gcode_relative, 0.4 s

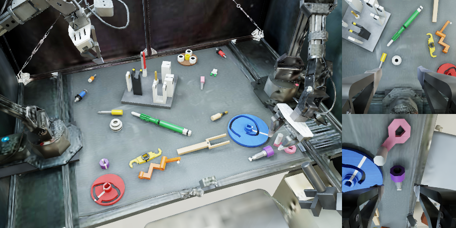R -257 -283 78, -4 31 -95, -100 0 4, 51. L 19 236 354, 0 -39 -92, -100 0 0, 51. Camera -712 228 864, 64 -19 -74, -29 -96 0

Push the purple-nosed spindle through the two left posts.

T1 G91 G1 X-1.6 Y-1.6 Z-9.9 A-0.1 B-0.2 C1.1 S49.8
T2 G91 G1 X0.0 Y0.0 Z0.0 A0.0 B0.0 C0.0 S50.5
